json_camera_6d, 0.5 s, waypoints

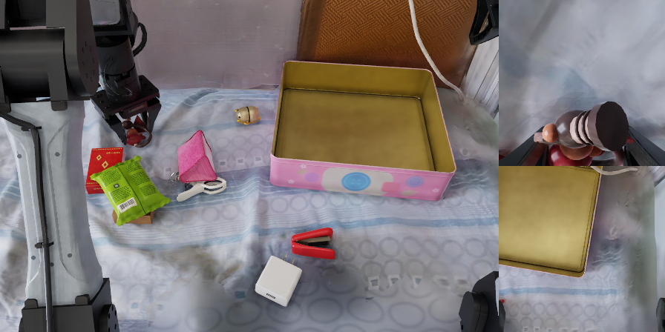R 310 -154 478, -1 28 96, 100 -4 3, 98. L -213 -64 777, 0 69 72, 80 -44 42, 50. Camera 548, 0 -67 -74
{"right": {"position": [0.310, -0.154, 0.478], "rotation": [-0.044, -0.960, 0.277, 0.999, -0.039, 0.025], "gripper": 0.098}, "left": {"position": [-0.213, -0.064, 0.777], "rotation": [-0.605, -0.573, 0.553, 0.796, -0.439, 0.417], "gripper": 0.050}}

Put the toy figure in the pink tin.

{"right": {"position": [0.310, -0.155, 0.478], "rotation": [-0.045, -0.960, 0.276, 0.999, -0.039, 0.025], "gripper": 0.098}, "left": {"position": [-0.214, -0.082, 0.756], "rotation": [-0.603, -0.572, 0.555, 0.797, -0.435, 0.418], "gripper": 0.045}}
